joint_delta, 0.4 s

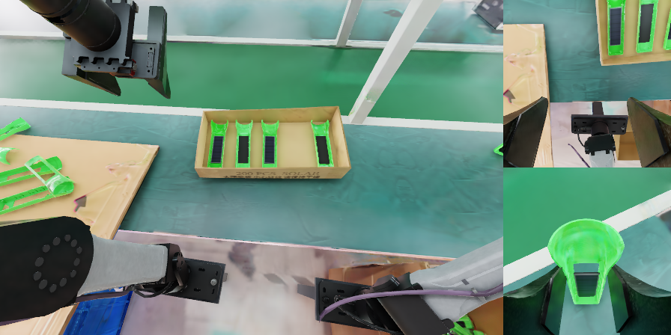R joints -51 139 112 5 -27 -8, 473 -678 120, 87 -36 -35, -40 -92 -4, 43. L joints 12 86 110 -87 5 9, 277 258 312, 44 1 -90, 3 -100 0, 87. Camera 23 28 549, 46 8 -88, 13 -99 -2

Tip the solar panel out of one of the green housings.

R496488506550477505457
